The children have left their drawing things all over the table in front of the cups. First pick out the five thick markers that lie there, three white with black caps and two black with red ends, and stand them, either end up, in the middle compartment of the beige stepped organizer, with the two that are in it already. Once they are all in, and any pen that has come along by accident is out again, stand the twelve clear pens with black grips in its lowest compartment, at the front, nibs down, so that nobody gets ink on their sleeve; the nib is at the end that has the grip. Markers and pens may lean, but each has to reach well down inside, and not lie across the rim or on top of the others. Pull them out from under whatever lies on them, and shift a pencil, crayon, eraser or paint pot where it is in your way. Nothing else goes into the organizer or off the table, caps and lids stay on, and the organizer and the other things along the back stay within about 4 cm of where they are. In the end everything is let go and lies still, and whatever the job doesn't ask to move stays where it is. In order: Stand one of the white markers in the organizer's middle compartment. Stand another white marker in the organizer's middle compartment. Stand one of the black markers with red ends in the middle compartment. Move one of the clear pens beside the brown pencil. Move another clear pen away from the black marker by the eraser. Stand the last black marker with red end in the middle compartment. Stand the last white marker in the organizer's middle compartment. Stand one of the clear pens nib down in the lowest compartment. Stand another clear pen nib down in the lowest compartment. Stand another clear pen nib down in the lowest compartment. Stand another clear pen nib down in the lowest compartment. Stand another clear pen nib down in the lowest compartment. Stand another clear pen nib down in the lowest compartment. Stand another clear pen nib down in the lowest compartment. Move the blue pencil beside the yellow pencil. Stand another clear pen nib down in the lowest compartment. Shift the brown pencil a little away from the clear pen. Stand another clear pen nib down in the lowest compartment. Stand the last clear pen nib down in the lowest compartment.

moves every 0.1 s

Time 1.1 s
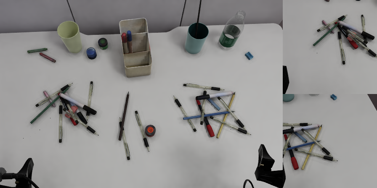C567 R580647283511558581599499487100 L425649278502560580600494502100

L501497505495501500500
L502494510490502500500
L504490520484503499500
L506486528481504498500
L507489536479503498500
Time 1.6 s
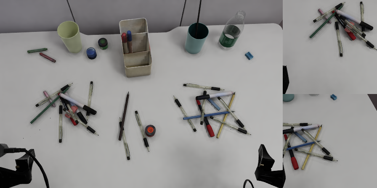C567 R580647283511558581599499487100 L426647284506575565600492500100

L508493541479501497500
L505495530486500498500
L505500531488499498500
L508504535486499497500
L508504534487498496500
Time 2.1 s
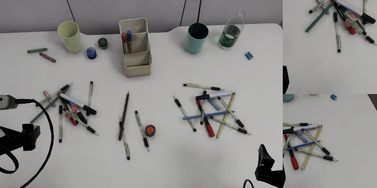C567 R580647283511558581599499487100 L427648297507590544600491502100

L509508536488497496500
L510511538488496496500
L510514539487495496500
L511517539488494495485
L511520539489493495485
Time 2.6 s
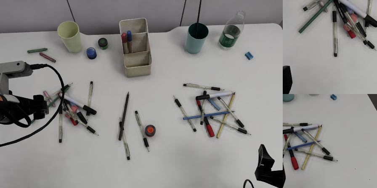C567 R580647283511558581599499487100 L429656311508597524599489510090

L511521539489493495492
L509513528493495496500
L508515527494493496486
L508519529493491496486
L508519528493491496493
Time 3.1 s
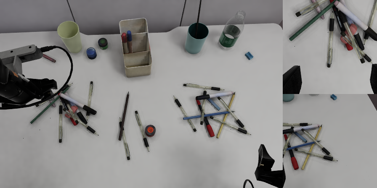C567 R580647283511558581599499487100 L431665322510599511597488520072

L508522528493489496485
L508524529493487496485
L508525529493484495479
L507525527493482495486
L506522524494481495479
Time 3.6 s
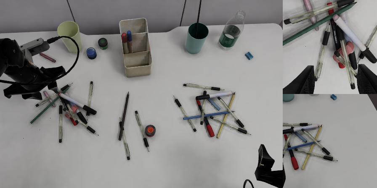C567 R580647283511558581599499487100 L433676331513599501591488539041

L506520522495480495485
L504517519496479495488
L504515518496478495494
L503509513498484496500
L503507512498484496500
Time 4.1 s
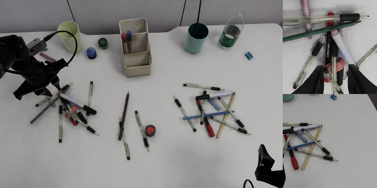C567 R580647283511558581599499487100 L434684336517599497579488561025

L503507511498484496500
L503505511498485496500
L503505510498485496500
L502505510498484497500
L502505509498484497500
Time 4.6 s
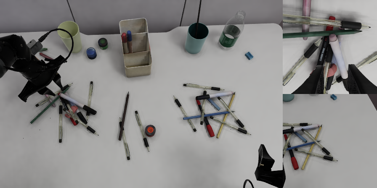C567 R580647283511558581599499487100 L434687338520598496565489575025

L502505509498481496500
L502505510497478495500
L502504509498482496500
L502502507499489497500
L502499506500495498500
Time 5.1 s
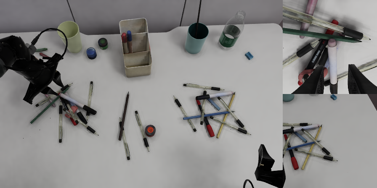C567 R580647283511558581599499487100 L434689340523597497548491587025

L502498505
L502498505
L501499504
L501499503
L501499502
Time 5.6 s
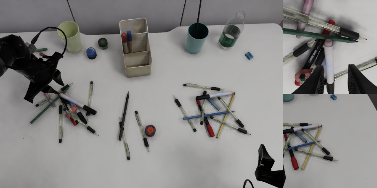C567 R580647283511558581599499487100 L435689341524597498547490588025

hold
hold
hold
hold
R497499504497498502500 L500511497497500500500
R495498508494496504500 L501521495495500500500
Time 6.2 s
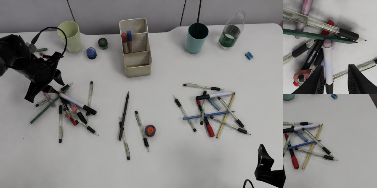C567 R579647284510560580599499489100 L435690341525597497547491588025

R491497515489494506500 L502526494493501500500
R488495519487494508500 L504526495493501500500
R487497524485495508500 L504521497495501500500
R485498526485496508500 L504516499497501500500
R483501529485497508500 L504511500498502500500
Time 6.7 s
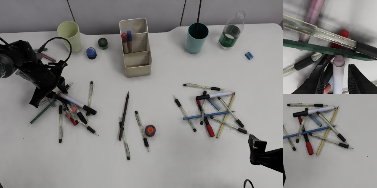C567 R574648291497577564600507497100 L435700338525596488547499588025

R482502532485499507500 L504509500
R482505535484502506500 L504505500
R484508537484505504500 L504503500
R484512538485506504500 L503502500500501500476
R483514538486507503500 L503502500500501500476
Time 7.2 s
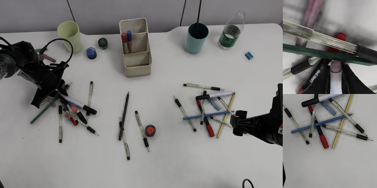C567 R566653303492591541599513491100 L435701338525596487547500588012

R488509528491506502500 L503502500500501500489
R487511528492507502491 L503502500500502500490
R486516530491509501491 L503501500500502500490
R488513528493507501495 L503501499
R488516529493510500487 L501496500501501501490
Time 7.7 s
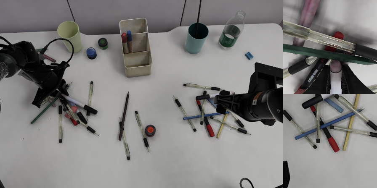C567 R560661313494596526597512479088 L436701339525596487547500588012

R487519531493511500488 L499491500503501501490
R490514525496510500494 L499491500
R491515524496512501488 L497481500506501502490
R490517526496514501488 L496474499509501503490
R489520527496516500482 L496466498513502505490
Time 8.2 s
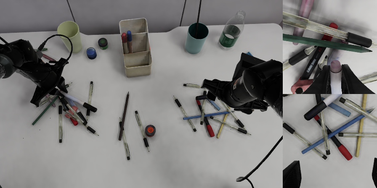C567 R555669322497599516592509462065 L436695339524597494548494588011

R489521526497517500488 L496463498515502506490
R491519523498518500483 L496462498517503507490
R492518522499519501488 L496463498518503507490
R493516520500519501482 L497467498517503507490
R494515519501519501487 L498470498516503506490
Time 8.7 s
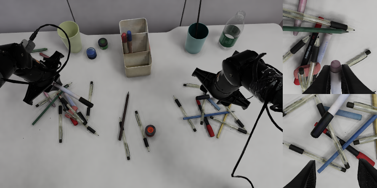C567 R551677329500599511579507440036 L436680339516597516552478582011

R495512516501517500485 L505468502515505504490
R496510514502515500491 L512465506515507502490
R497508512502513500500 L517463509515508501490
R498507511502513501500 L521464512514509501490
R498507511502513501500 L524464516515511501490
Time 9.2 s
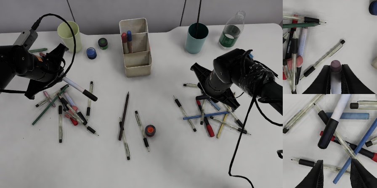C567 R550682332502599511565507424025 L443668342517593531559465572011

R498507510502513501500 L525464519515512501490
R498506510502513500500 L526465520515512501490
R498505509502513500500 L528467521515513501490
R498505509502513501500 L529468521515513502490
R498505509503513501500 L530471522515513502490
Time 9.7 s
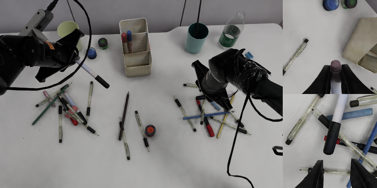C567 R549684334503599511550508414025 L455656350524587544570453554011

R498505509503513501500 L531475523514513502490
R499505508503513501500 L532477523514513502490
R499505508502513501500 L533477524514513503490
R499504507503513501500 L534477524514512503490
R499504507503513501500 L533478524514512503490
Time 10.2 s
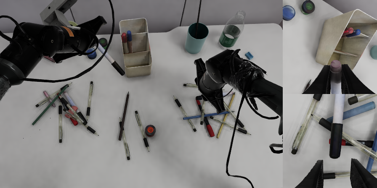C567 R548686335504599513533511406025 L469649359531579552578447534011

R499502506502509500500 L533479524515513504490
R500502504501504500500 L534480525516513504490
R501501503 L527483520514511504490
R501500504 L527483520515511505490
R501500504 L528482521517512505490
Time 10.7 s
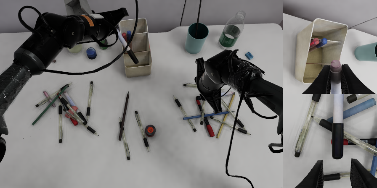C567 R548687335504599513527512404025 L482644368537572559584447512011

R501500504 L529482522519513507490
R501500504 L528482521520514507490
R501500503 L525484518520513508490
L523484517520513509490
L521485515520512510490
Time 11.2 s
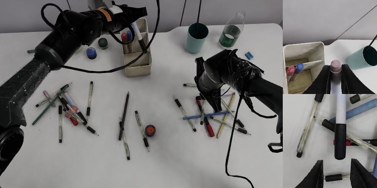C567 R548687336504599514527512405025 L493642375542562566589456485011

L518485514520512510490
L511487510515508507490
L509487509515508507490
L509487508515507508490
L508487507514507507490
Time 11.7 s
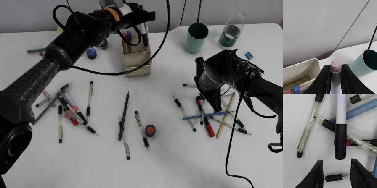C567 R548687336504599514527512405025 L498641379544555571590470468011

L508487507514507507490
L507487507515507508490
L507488506515507508490
L508488506517508509490
L508488506519509511490
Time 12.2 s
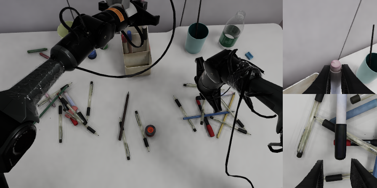C567 R548687336504599514527512405025 L502639381546548575588486455011

L505491504515507509490
L502495501509504506490
L501497500505502503490
L500497500503501502490
L500496500
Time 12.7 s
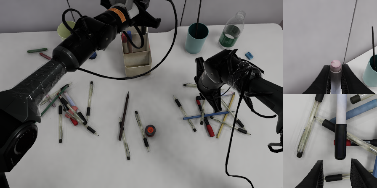C567 R548687336504599514528512405025 L503638382547544577586495450011

L500496500
L500497500
L500497500
L500497499
L499498499
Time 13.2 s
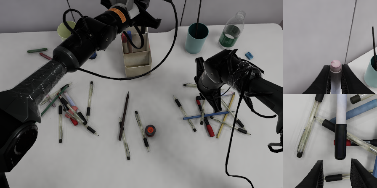C567 R548687336504599514528512405025 L503638382547543577586497449011

L499498499
L499497500
L499497500
L499497500
L500498500
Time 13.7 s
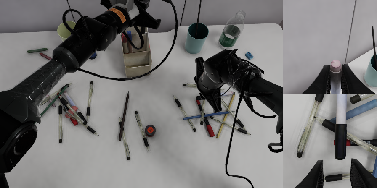C567 R548687336504599514528512405025 L503637382547543577586498449011

hold
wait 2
R500510499498501499500 L500508501
R500519499495501497500 L500515501
R501525499494502497500 L500528502
R502525499493502497500 L500538502
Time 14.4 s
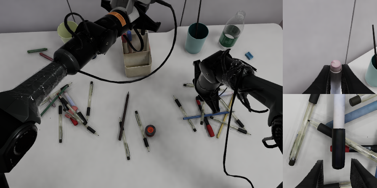C567 R548693336507599509528506404025 L503641382547542577586498448011

R502520499495502498500 L500544503
R502516500496502498500 L500547503
R501511500497502499500 L499544504
R501509501498502499500 L499540504
R501505500 L499535503
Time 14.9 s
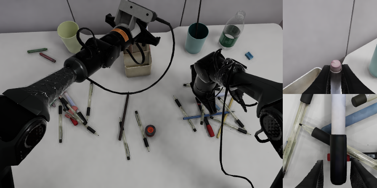C567 R548699336510599504529501404025 L504656382547542577586498449011

R501503500 L498531503499499499490
R501501500500502500475 L498527503
R502501500499502500475 L497524503
R502501500499502500486 L497522503
R502501499499502500487 L497520503
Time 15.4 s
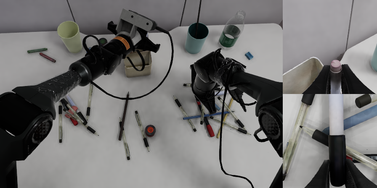C567 R548700337510599504528501404014 L504664382548542577586498448011

R500494498501502502487 L497518503
R499488498503503504490 L496518502
R499476498506504509490 L496515502498498500514
R498467498508504514490 L496513502498498500512
R499462498509504517490 L496511502498499500509
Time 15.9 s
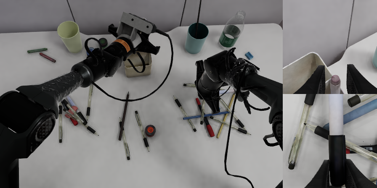C567 R548692336500600509522509403014 L504667382547541578586498449022

R499462499509504519490 L496510501
R500465499508504519490 L493504496
R500468499507503518490 L489499491
R495465503508504515490 L484491483498499501500
R490461506509504513490 L480481479
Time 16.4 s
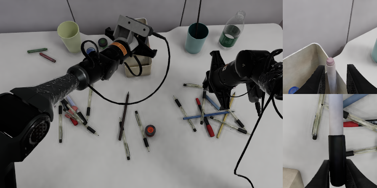C567 R548678337478595521511523403014 L501666378547543577586497449022

R487458508510505511490 L477478477499498500500
R490469506508503507490 L483485485
R487469509507503508490 L477495486496497501500
R482466511507503509490 L470503484493496502500
R478460514508503511490 L462508480491494503500
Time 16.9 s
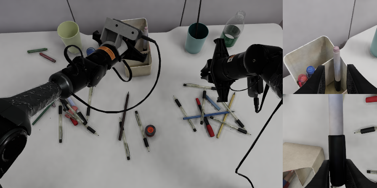C567 R544665342469589532502534406014 L493660370545545577587497451022

R483468510506502509490 L471508485493495502500
R479470510505501509490 L470511486492495502500
R475469512504501510490 L467515484490494502500
R471465515505501511490 L462518482488493502500
R477474511503501509490 L471515486490494502500
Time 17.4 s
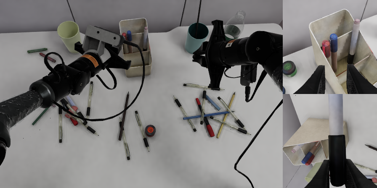C567 R536653348459582540495542409014 L480663364538554575591494459022

R475478511502500509490 L471517487489493501500
R471479514502499509490 L468519486488493502500
R466475517502499511490 L463523484487491502500
R474480512501499509490 L472519487489493501500
R473482513500499509490 L473519488488492500500
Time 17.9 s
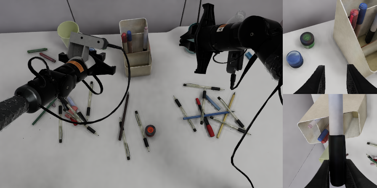C567 R526645355451576543489544411014 L468669359530564571594492468022

R469482515500499510490 L471520488487491500500
R464480518500498511490 L468523486486490500500
R462480519500499513490 L467526485483488500500
R461481520499499513490 L466527484482487499500
R468486514498499511490 L473522487485489499500
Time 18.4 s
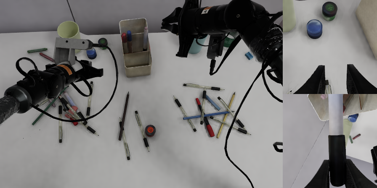C567 R515639363442569543484543411014 L458676355522574564598486483022

R468488514497499512490 L474522487484489500500
R467489515496499513490 L474523486481487499500
R465489516495500515490 L473525486479485498500
R466490514494500515490 L474524488479485498500
R469492511493500515490 L477522489479484497500
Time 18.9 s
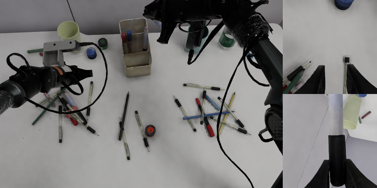C567 R502637372431560540476533409014 L447684350513587547599483504022

R472493510492500515490 L480520490478483497500
R475495508491501515490 L483518490478483496500
R477495507491501515490 L485517490478484496500
R483495503494500511490 L491512492484489497500
R485495501493500510490 L492510492485489498500
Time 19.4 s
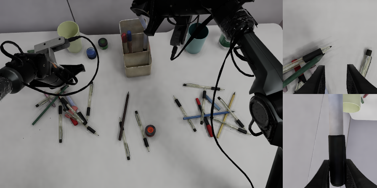C567 R494637376423552536469519407014 L441689348509596527595483527022

R486495501493500510490 L492510492484488498500
R488494501494500509490 L494509493486489498500
R489495501493500509490 L494508492485489498500
R490495501493500510490 L494508492484489497500
R491495500493500510490 L494507493485489497500
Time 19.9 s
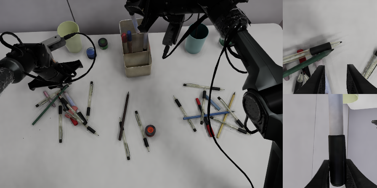C567 R491638378419548534466508406014 L439692347509599514591486540022

R491496501491501511490 L494508492483488498500
R491496501490501512490 L494508491481486498500
R493495500492501510490 L496506492484489498500
R496494499496500506490 L498504492489493498500
R497493498498500504490 L499502493494496499500
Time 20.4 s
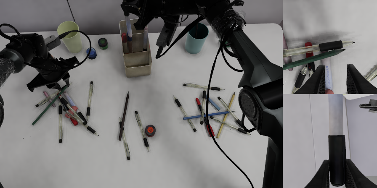C567 R488639379415542531464495407014 L437694346510599499584492554022

R498492498 L500501495496498499500
R498493498 L500501496496498500500
R499493498 L500501496496498500500
R499494498 L500501496497499500500
R499495498 L500501497
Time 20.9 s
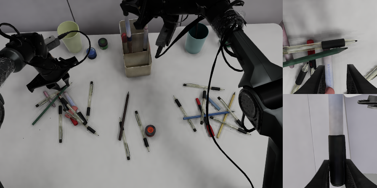C567 R488638379414541530464493407014 L437694345511599496583493556022

R500496499
R500497499
R500497500
R500497500
R500498500
hold
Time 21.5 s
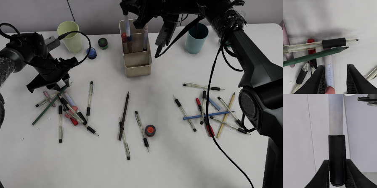C567 R487637379414540530464492407014 L437694345511599495583494556022

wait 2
R500508500500499499490 L500498497501499500500
R499517500500498499490 L500496493502498501500
R499529500500496499490 L501495488503496502500
R498542500499494499490 L502494485504495503500
R498551501498493499490 L502494486505495503500
R499553501498492499490 L501495487505496503500
